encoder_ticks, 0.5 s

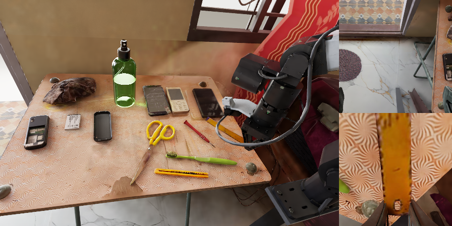R joints 35 76 39 -57 0 0, 145 -300 41, -4 -3 -100, 57 -82 0, 22. L joints 14 77 98 -84 6 11, 272 446 309, 46 0 -89, 2 -100 1, 98. Camera -84 33 402, 68 -27 -68, -24 -96 14
2446,2909,2497,1405,2051,2053,22,2202,2922,3159,1092,2120,2169,98

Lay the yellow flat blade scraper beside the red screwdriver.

2454,2912,2453,1479,2048,2066,0,2202,2922,3159,1092,2120,2169,98
